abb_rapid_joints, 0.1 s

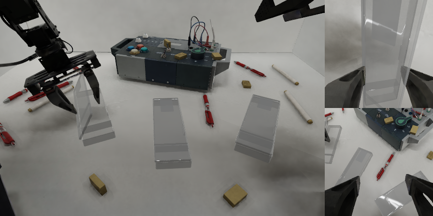R joints 30 -53 63 3 33 2, 212 -163 255, 60 41 -69, 49 -87 -9, 68. L joints -9 10 48 -29 28 -8, 277 196 51, 6 -24 -97, 41 -88 25, 50. Camera -104 13 312, 81 0 -59, -1 -100 0
T_ROB_R: MoveAbsJ [30.0,-53.5,63.4,2.6,33.4,2.0], vmax, fine, tool0;
T_ROB_R: g_MoveTo 68.4;
T_ROB_L: MoveAbsJ [-8.8,10.3,48.1,-29.4,27.8,-8.3], vmax, fine, tool0;
T_ROB_L: g_MoveTo 50.0;

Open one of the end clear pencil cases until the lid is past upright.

T_ROB_L: MoveAbsJ [-9.6,10.1,46.3,-26.0,28.0,-10.7], vmax, fine, tool0;
T_ROB_L: g_MoveTo 34.1;
